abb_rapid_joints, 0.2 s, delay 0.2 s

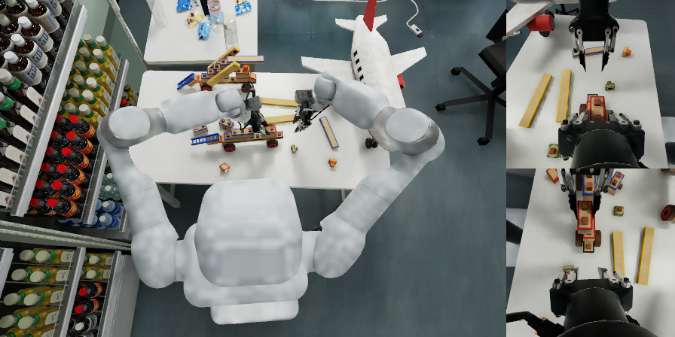R joints 62 51 -118 85 55 -11 -54, 514 -227 124, -1 25 -97, 100 3 0, 42. L joints -51 -76 100 -85 -86 24 30, 503 -112 131, 2 -50 -87, -100 -4 0, 31. Camera -27 -25 1216, 32 -1 -95, -6 -100 -1
T_ROB_R: MoveAbsJ [62.1,51.0,-117.8,85.2,54.8,-11.3,-54.1], vmax, fine, tool0;
T_ROB_R: g_MoveTo 41.6;
T_ROB_L: MoveAbsJ [-50.5,-76.2,99.7,-85.0,-85.8,24.4,29.7], vmax, fine, tool0;
T_ROB_L: g_MoveTo 31.1;

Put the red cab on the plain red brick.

T_ROB_R: g_MoveTo 41.2;
T_ROB_L: MoveAbsJ [-49.8,-77.6,99.7,-82.2,-85.6,24.1,30.9], vmax, fine, tool0;
T_ROB_L: g_MoveTo 0.0;
